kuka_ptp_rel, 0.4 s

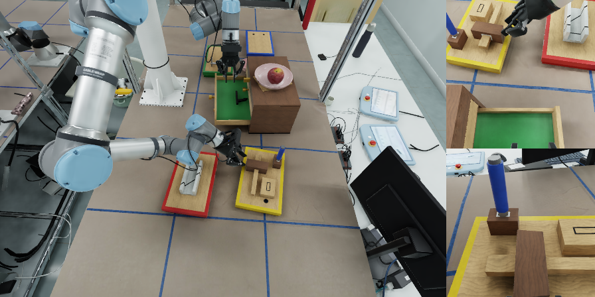R joints 37 -106 104 -34 74 71, 491 -562 107, 68 -6 -73, -12 -99 -3, 47. L joints -28 -160 -82 -98 -114 6, 410 -225 289, 3 -44 -90, -100 -7 0, 35. Camera 415 -1131 1006, -2 57 -82, 100 5 1

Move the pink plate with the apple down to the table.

R: PTP_REL {A1 -0.07, A2 -0.16, A3 0.12, A4 0.04, A5 -0.06, A6 0.04}
R: GRIP(30.0)
